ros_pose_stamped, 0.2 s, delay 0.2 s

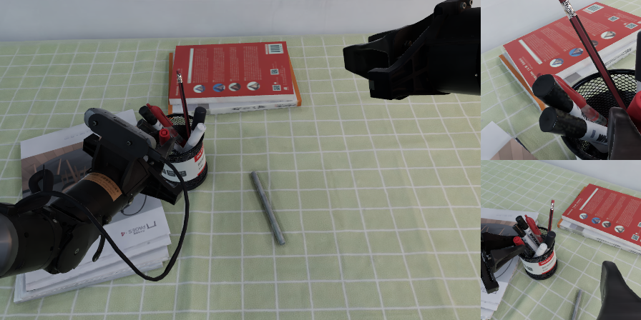R 328 -72 328, 68 55 -48, 59 -80 -9, 25. L 400 165 121, 88 -37 -30, -45 -86 -25, 15. Camera 21 32 558, 62 3 -78, 2 -100 -3
right_pose: {position: {x: 0.3277, y: -0.0724, z: 0.3279}, orientation: {x: -0.825, y: -0.245, z: -0.469, w: 0.197}}
right_gripper: {position: 0.0254}
left_pose: {position: {x: 0.3996, y: 0.1648, z: 0.1213}, orientation: {x: 0.764, y: -0.261, z: 0.589, w: 0.040}}
left_gripper: {position: 0.0154}

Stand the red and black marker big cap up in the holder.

right_pose: {position: {x: 0.3278, y: -0.0724, z: 0.3277}, orientation: {x: -0.826, y: -0.246, z: -0.469, w: 0.196}}
left_pose: {position: {x: 0.3997, y: 0.1667, z: 0.1235}, orientation: {x: 0.760, y: -0.262, z: 0.593, w: 0.039}}
left_gripper: {position: 0.0277}
